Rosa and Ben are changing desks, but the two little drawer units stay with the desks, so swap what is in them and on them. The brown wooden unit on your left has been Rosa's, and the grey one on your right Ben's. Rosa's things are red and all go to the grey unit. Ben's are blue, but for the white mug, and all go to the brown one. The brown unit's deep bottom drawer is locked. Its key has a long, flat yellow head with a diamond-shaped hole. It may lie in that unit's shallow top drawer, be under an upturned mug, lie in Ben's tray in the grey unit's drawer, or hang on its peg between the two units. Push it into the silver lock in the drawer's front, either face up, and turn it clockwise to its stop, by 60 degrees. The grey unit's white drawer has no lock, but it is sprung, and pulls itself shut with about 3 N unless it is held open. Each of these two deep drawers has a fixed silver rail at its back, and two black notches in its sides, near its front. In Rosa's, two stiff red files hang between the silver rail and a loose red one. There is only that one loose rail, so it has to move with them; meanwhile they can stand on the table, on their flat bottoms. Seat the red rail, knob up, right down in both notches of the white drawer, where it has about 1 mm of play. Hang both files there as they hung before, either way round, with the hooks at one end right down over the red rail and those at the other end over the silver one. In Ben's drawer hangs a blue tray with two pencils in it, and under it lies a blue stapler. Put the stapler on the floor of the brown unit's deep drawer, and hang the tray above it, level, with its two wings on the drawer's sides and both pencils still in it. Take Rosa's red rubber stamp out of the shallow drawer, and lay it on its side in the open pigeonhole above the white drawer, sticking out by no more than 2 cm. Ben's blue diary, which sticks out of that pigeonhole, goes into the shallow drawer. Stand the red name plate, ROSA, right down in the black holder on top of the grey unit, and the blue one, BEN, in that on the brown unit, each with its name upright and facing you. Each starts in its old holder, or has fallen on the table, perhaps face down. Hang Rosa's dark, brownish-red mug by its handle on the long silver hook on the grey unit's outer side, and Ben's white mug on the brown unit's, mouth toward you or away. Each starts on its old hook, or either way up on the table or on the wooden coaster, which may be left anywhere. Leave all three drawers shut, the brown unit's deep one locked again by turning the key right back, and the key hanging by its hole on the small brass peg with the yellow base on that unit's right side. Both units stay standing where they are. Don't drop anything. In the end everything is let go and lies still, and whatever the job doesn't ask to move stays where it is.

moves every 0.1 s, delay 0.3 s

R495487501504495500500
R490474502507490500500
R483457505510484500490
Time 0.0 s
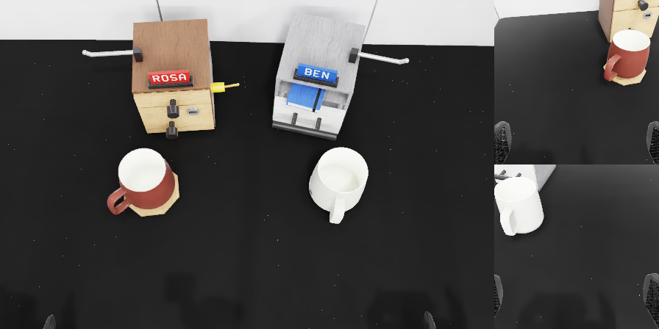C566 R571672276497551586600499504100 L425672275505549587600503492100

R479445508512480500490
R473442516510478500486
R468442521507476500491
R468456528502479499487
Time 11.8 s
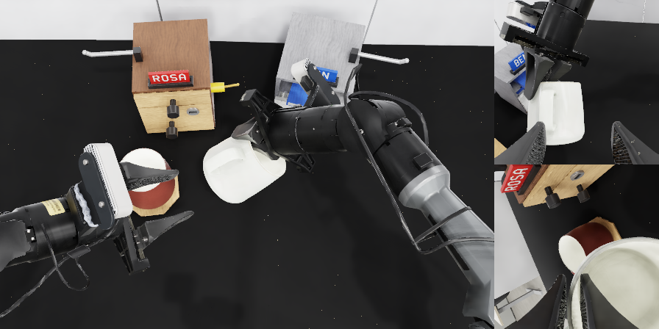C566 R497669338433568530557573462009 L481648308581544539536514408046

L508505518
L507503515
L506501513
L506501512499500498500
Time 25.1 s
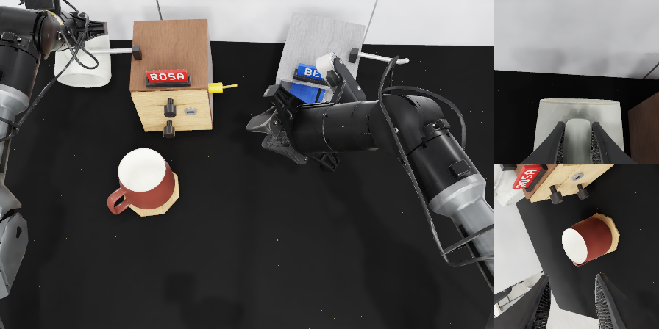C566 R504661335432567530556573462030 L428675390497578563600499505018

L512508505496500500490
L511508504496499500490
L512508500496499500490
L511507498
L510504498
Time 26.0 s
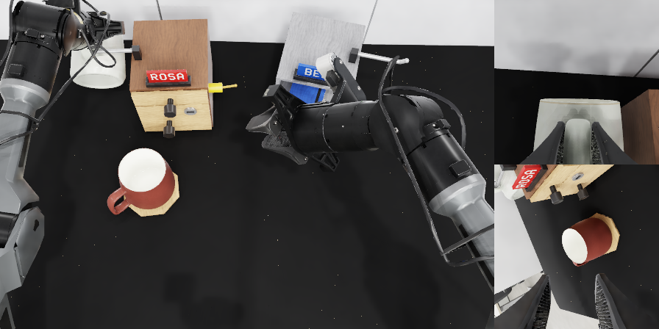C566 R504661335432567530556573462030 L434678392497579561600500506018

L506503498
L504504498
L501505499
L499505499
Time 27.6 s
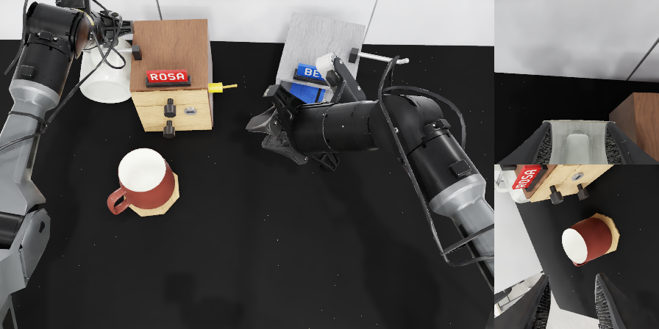C566 R504661335433567530556573462030 L437678393497578562600500506038

L499506498
L500503499
hold
hold
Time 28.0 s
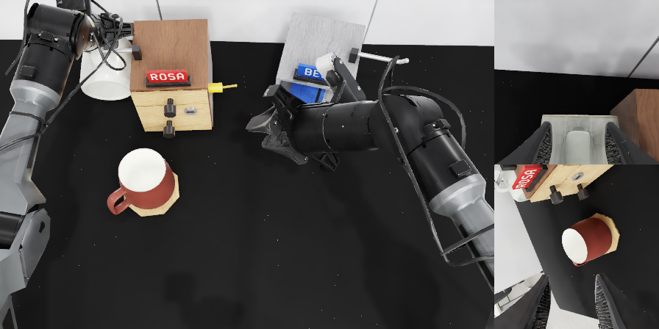C566 R504661335433567530556573462030 L437679392496579561600500506038

hold
hold
R494505500503497496500 L500492494
R488509500505493492500 L501483487
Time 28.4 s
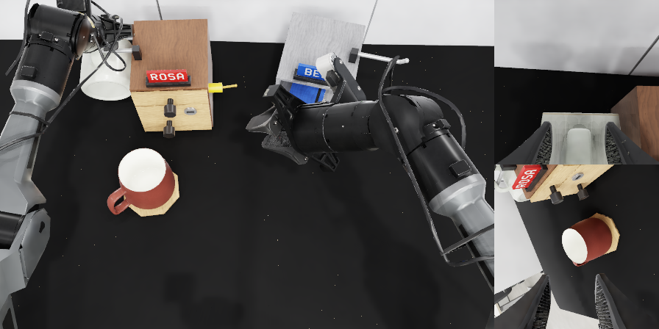C566 R504661335433567530556573462030 L437680392496580561600500506038

R484514501508490488500 L501477483
R481519503510488486500 L502472481
R480522504511487485500 L503480487
R479521505512486484500 L502489492
R479520506512486484500 L502496496
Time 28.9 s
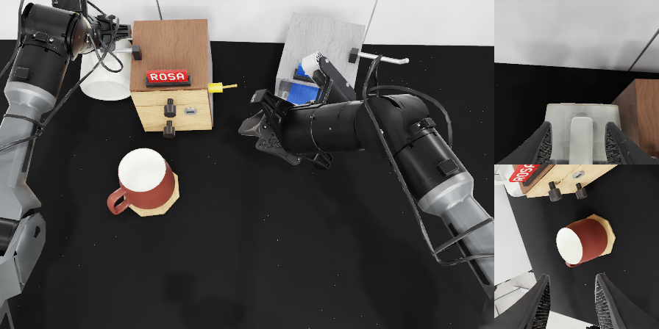C566 R502662335435570530562572469030 L436677389496580560600500506038

R479519505512486484500 L502499498
R479520505512486484500 L502498498
R479521504512486484500 L502497498
R479521504511486484500 L502497498
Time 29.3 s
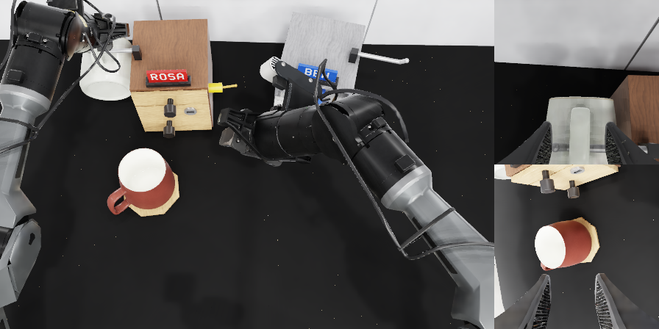C566 R494668335444577529579561490030 L437673386496580560600500506038

R480521504511486484500 L501497499
R480520504511486484500
R481521503511486483500
R481521502511486483500
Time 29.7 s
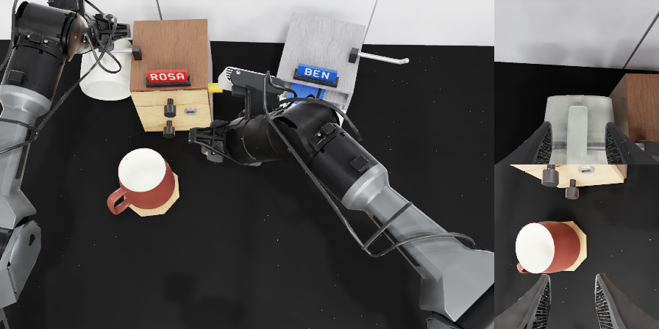C566 R487674336452582531588547510030 L437672386497580560600500506038

R481521502511486483500
R481521502511486483500
R481521502511486483500
R481521502511486483500
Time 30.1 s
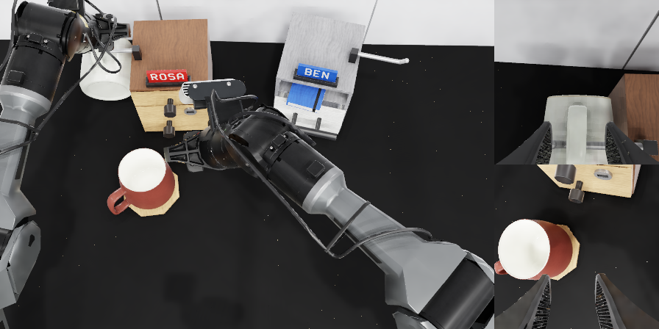C566 R481679337461585535591530529030 L437672386497580560600500506038

R483520502510487484500
R488515502507490487500
R490513502506492489500
R491511501505493491500
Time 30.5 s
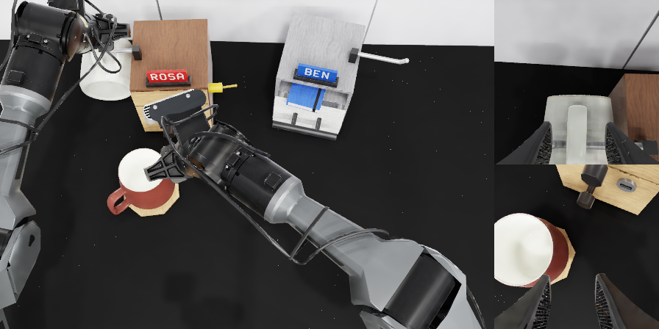C566 R474685338470586540588510546030 L437672386497580560600500506038

R492511501505493491500
R493511500504494492500
R495509500503495494500
R495509500503496494500
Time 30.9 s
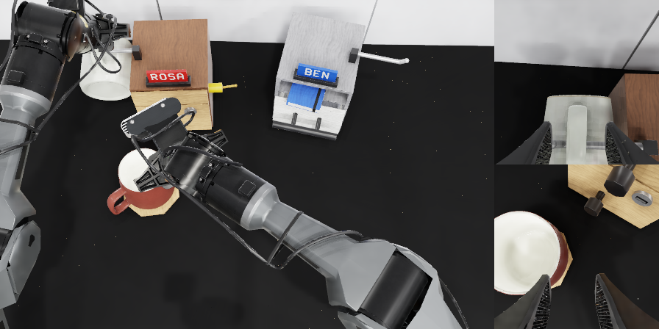C566 R470688338475586544584497554030 L437672386497580560600500506038

R494508500504495494500
R493509501504495493500
R495508500503496494500
R498506500501498496500
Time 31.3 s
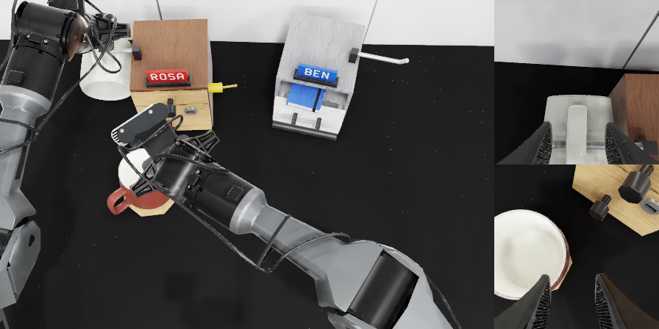C566 R468690339477586546581490558030 L437672386497580560600500506038

R500505499
R501504499
R501504499
R500504499
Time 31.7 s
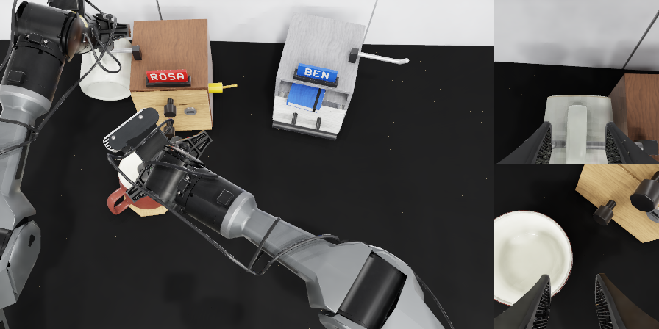C566 R466691339479585547578486561030 L437672386497580560600500506038

R500504499
R500503499
hold
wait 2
R499508505
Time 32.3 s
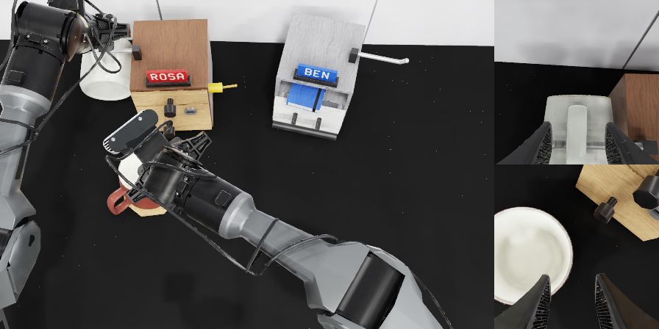C566 R467692339480586547578485561030 L437672386497580560600500506038

R498515509
R498515510501501501500
R496514511
R496512511
R498512511
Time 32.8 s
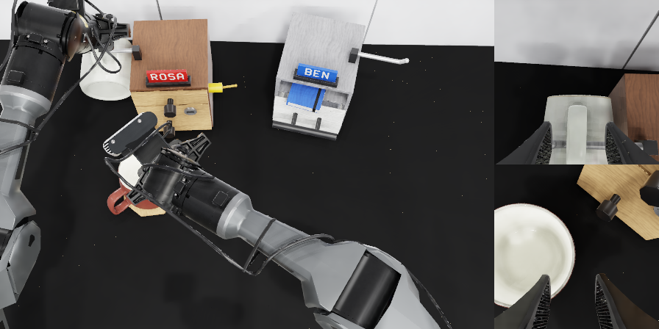C566 R466695339481586547577484562030 L437672386497580560600500506038

R498511510
R499510510
R500510510
R501510509
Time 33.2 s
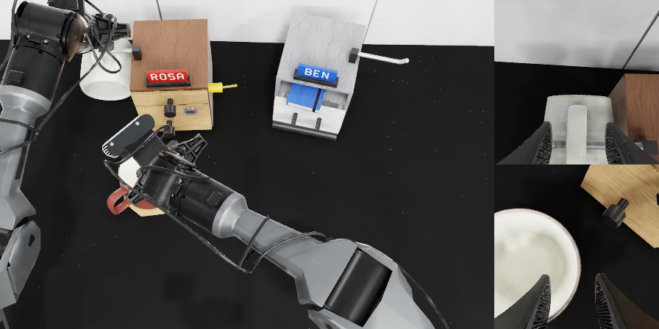C566 R465699341480586548576483562030 L437672386497580560600500506038

R501511508
R501511508
R502509507
R503508506
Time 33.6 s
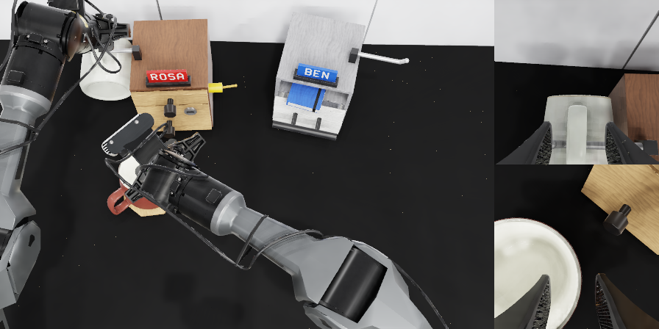C566 R463700342479585548576484562030 L437672386497580560600500506038

R504507505
R504507504
R504506503
R503505502
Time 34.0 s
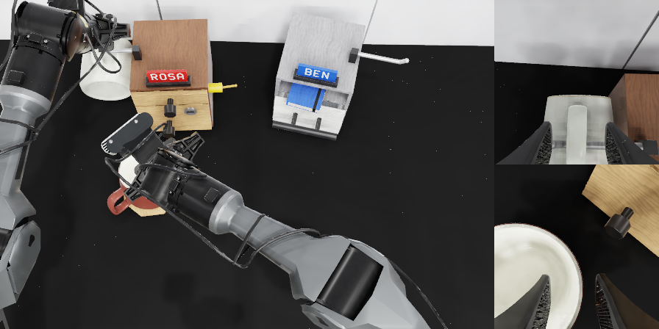C566 R463702343479585548577484562030 L437672386497580560600500506038

R503504501499500499470
R502503500499500499470
R502502499499500499484
R501501499499500500490
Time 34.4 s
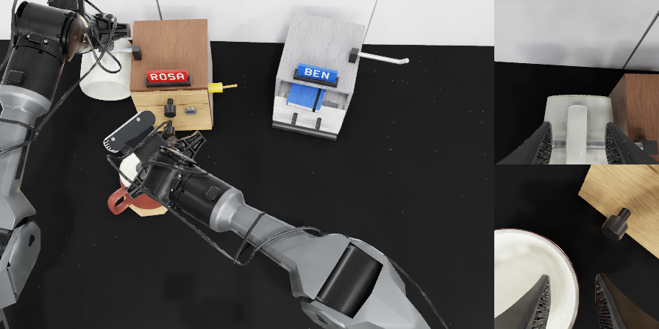C566 R463702344479585548578484561024 L437672386497580560600500506038

R501501499500500500490
R501501499500500500490
hold
hold
hold
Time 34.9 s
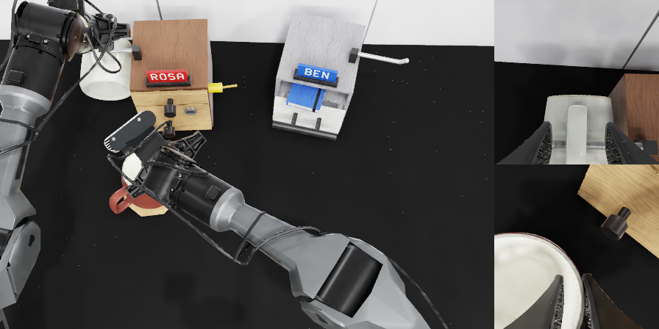C566 R463703344479585548578484561012 L437672386497580560600500506038

hold
R497489495498499500490
R493477490497498501490
R495478476493498505490
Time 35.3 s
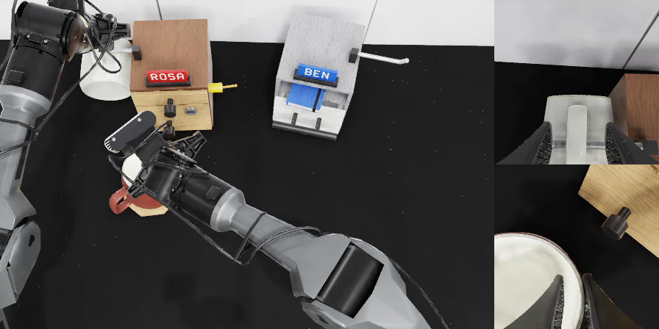C566 R463703344478585548577485561012 L437672386497580560600500506038

R496483464492497509491
R496483455491497513491
R493480465494498513491
R498480467493502517491
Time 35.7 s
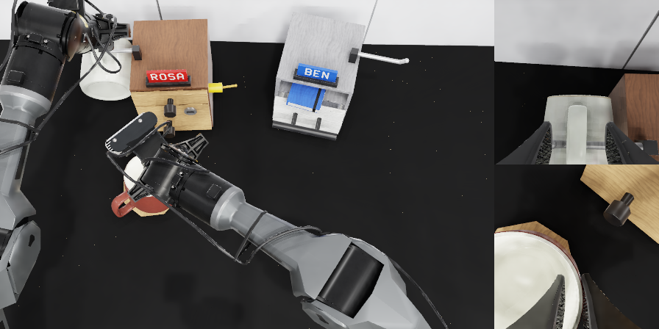C566 R465702342481588544577486562010 L437672386497580560600500506038

R504480466491506521491
R502480473493506519491
R507478482495509520491
R513474490496513521491
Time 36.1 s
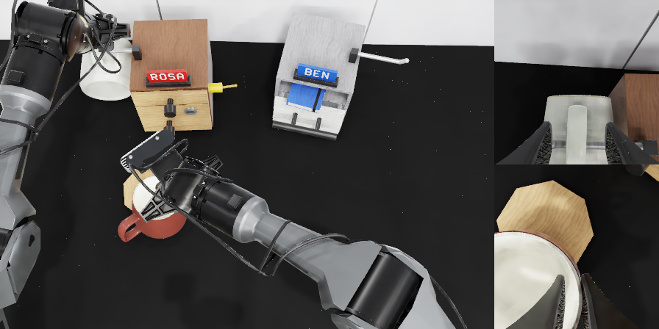C566 R470703330475591533578499562010 L437672386497580560600500506038

R521474495496517523491
R524473499496519524491
R525471504498520524491
R525471508500521523491
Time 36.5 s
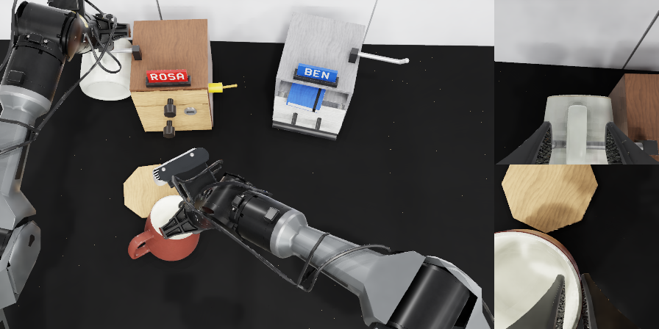C566 R479705321467591526584516552010 L437672386497580560600500506038

R525469512501522523491
R525468515503523523491
R525469517504524522491
R525469518505524521491
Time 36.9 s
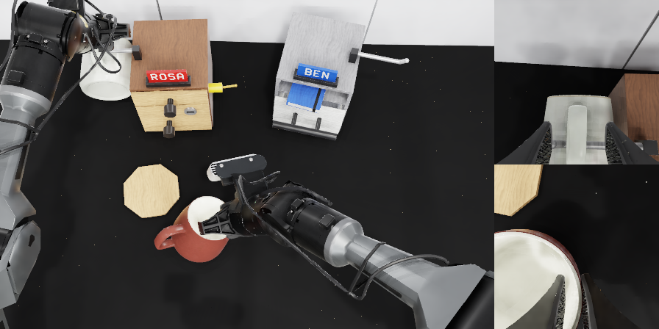C566 R493706319460588526590531531010 L437672386497580560600500506038

R526470519506524520492
R526470520508525520492
R527470521509525519492
R528470522510525518492
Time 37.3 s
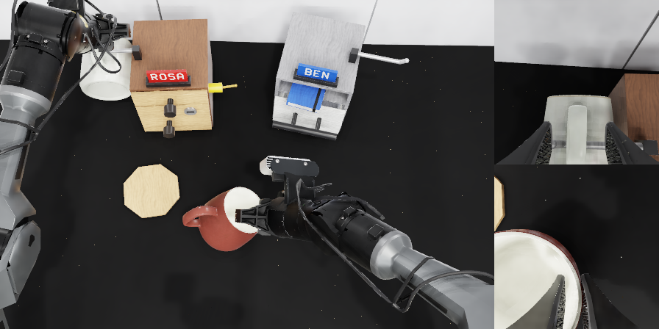C566 R504705320457584533590543509010 L437672386497580560600500506038

R530469523510525517492
R531470523511526517492
R531470523512526516492
R532470523512526515492
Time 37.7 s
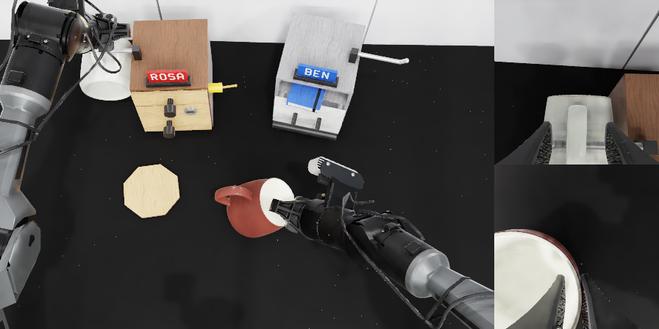C566 R517705322457579544583553487010 L437672386497580560600500506038

R534470523513526514492
R535470523514526513492
R537470523514527511492
R538470524514527510492
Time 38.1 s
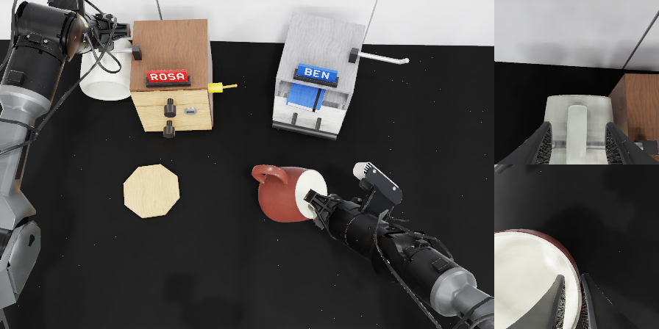C566 R531705325464573558570563465010 L437672386497580560600500506038

R540471524515527508492
R542472524515527507492
R542473524515527506492
R541473525514527506492
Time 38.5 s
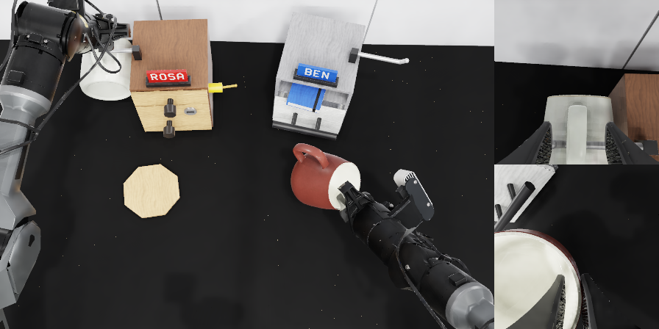C566 R543704327476567570551570451010 L437672386497580560600500506038

R541474527514528506492
R541476529514528505492
R540479531513528504492
R538478535514528503492
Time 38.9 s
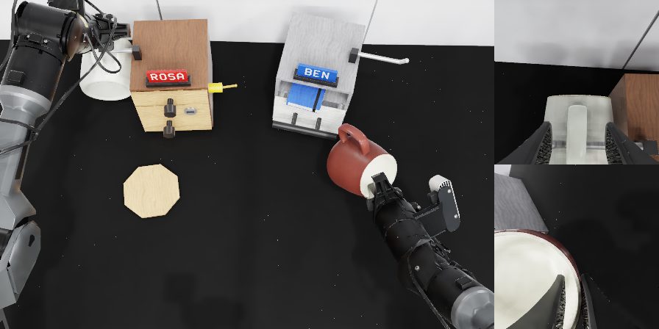C566 R556703331494562579534575444010 L437672386497580560600500506038

R535477541515528502492
R533477545515527502492
R526478550515526501492
R520480553515524500492
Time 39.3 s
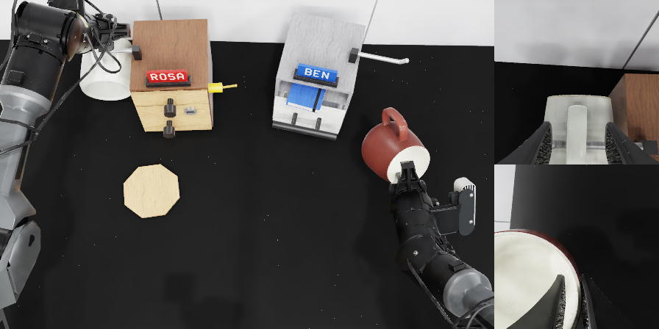C566 R568705337515559580516578439010 L437672386497580560600500506038

R513479545514519499492
R510479543515518499492
R509479542515517499492
R508478538515515499492
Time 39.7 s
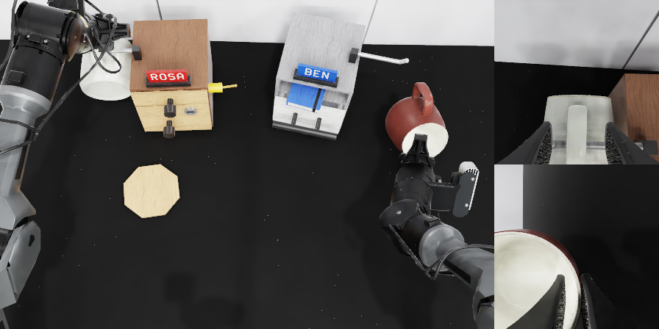C566 R576707349536554576500582442010 L437672386497580560600500506038

R500475532514512499492
R494473527512509499492
R492472521511506499492
R489471517509504498492
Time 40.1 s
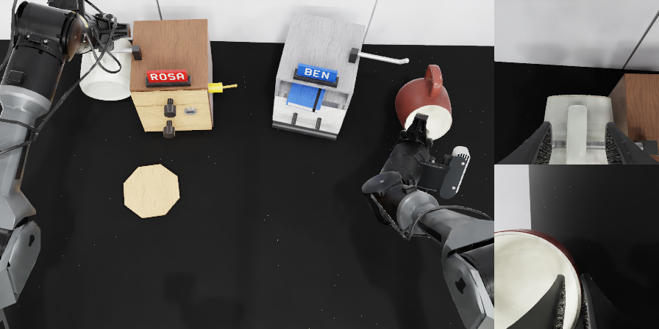C566 R579709358547550573492584447010 L437672386497580560600500506038

R488471514509502497492
R488471513508502497492
R490472512508501498492
R491471511508501498492
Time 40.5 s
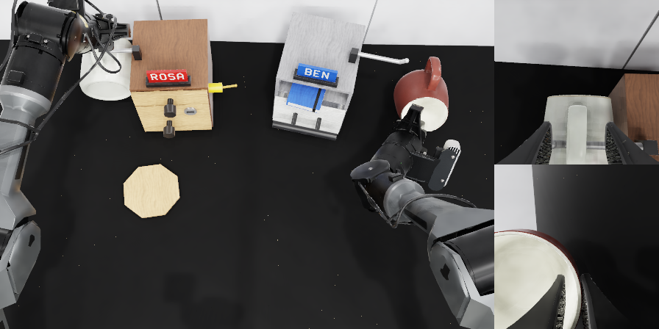C566 R578709362552548571488586451010 L437672386497580560600500506038

R491471511508501498492
R489471512508501498492
R488471512508501498492
R491472511508501498492
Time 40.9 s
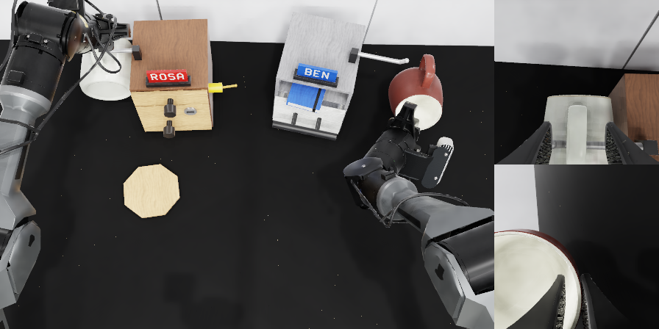C566 R575708363552547571488586451010 L437672386497580560600500506038

R494473510508501498492
R496473509508501498492
R497473509508501498492
R496473509508501498492
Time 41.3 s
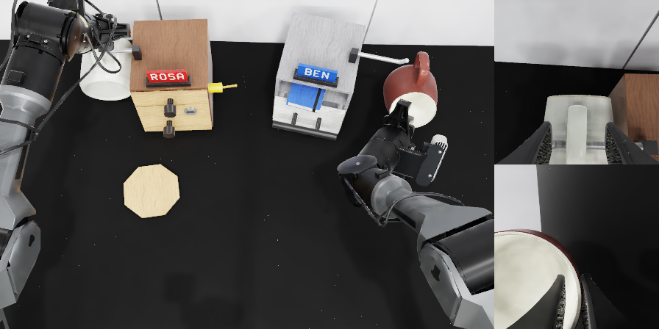C566 R573708364552547571488587451010 L437672386497580560600500506038

R496473509508501498492
R497477508507501498492
R498484505504501499492
R499489503
R500494501
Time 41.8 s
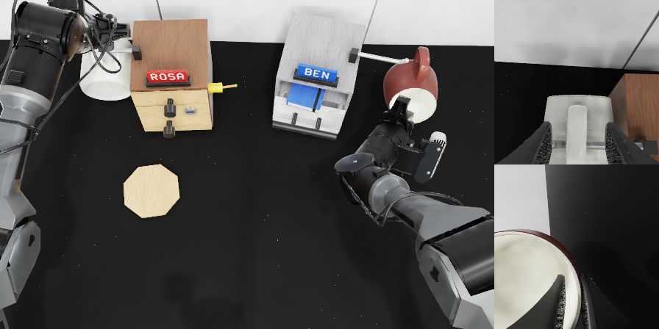C566 R572705365553544572489588454010 L437672386497580560600500506038

R500498500
hold
hold
hold
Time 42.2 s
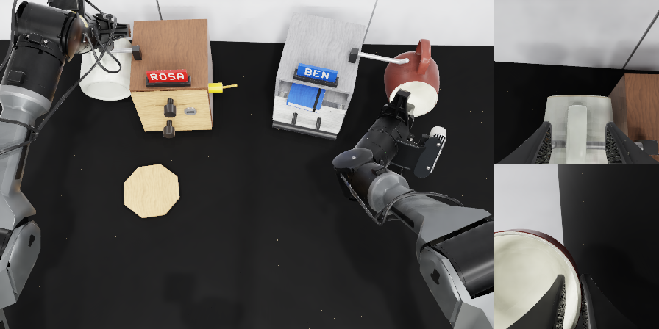C566 R572701366554541573490590457010 L437672386497580560600500506038

R494501501504497499492
R488501503508494498492
R482503504509493498492
R481506504507494497492
R486509502503496497492
R488509501501497497492
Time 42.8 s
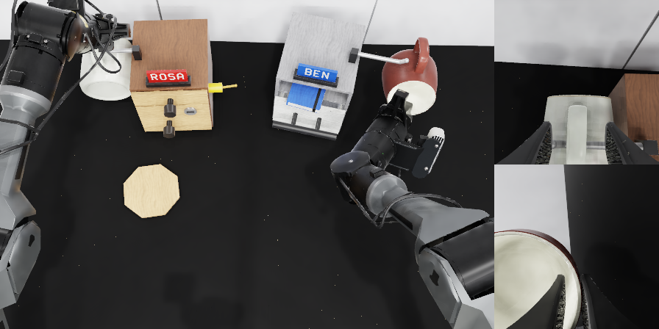C566 R570700367552537577491592462010 L437672386497580560600500506038

R490508501
R491509502
R491508503
R493507503
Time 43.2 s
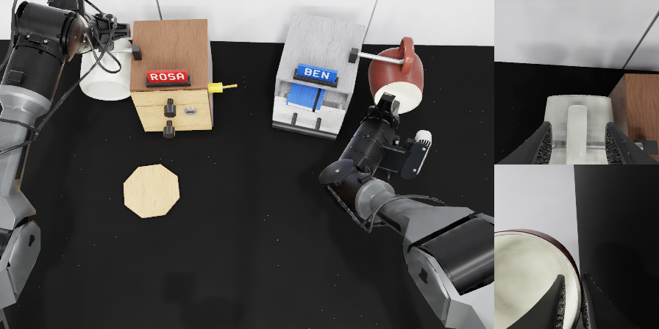C566 R565701368549533581493594466010 L437672386497580560600500506038

R496508502
R498511500
R500510500
R500508500
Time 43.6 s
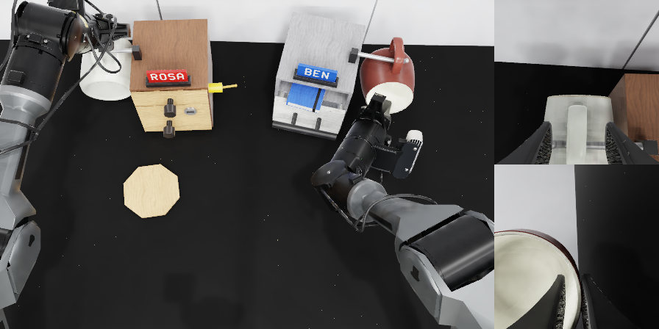C566 R562702369548532582495594466010 L437672386497580560600500506038

R500506500
R501505500
R501505500500501500522
R501504500500501500522
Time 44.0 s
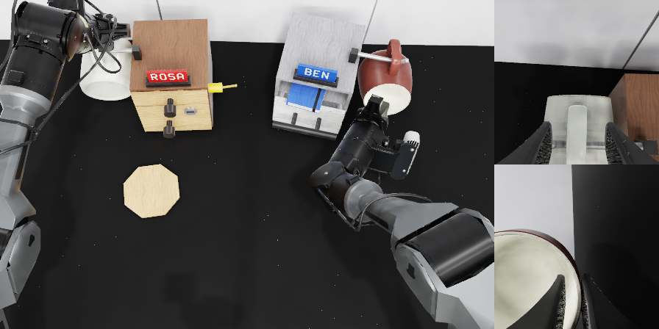C566 R562703369549532581495594466010 L437672386497580560600500506038

R500503500500500500516
R499507499
R499508499
R499507499
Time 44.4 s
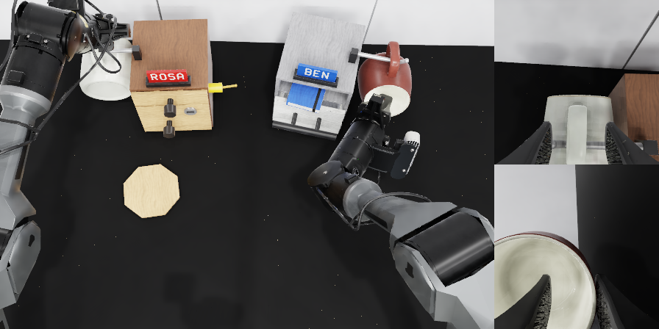C566 R562702369550530581495595468030 L437672386497580560600500506038

R499507499
R499506499
R499505499
R499505499
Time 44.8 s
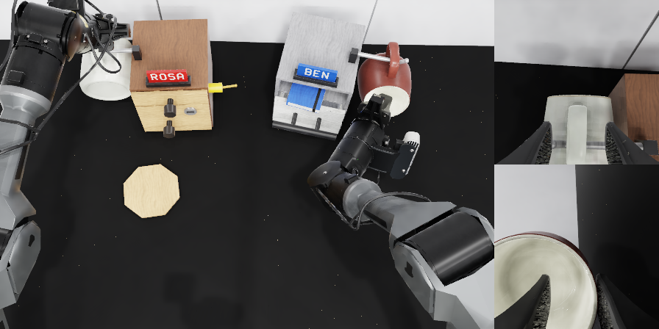C566 R562703369550530581495595468031 L437672386497580560600500506038

R500505498
R500504498
R500503499
hold
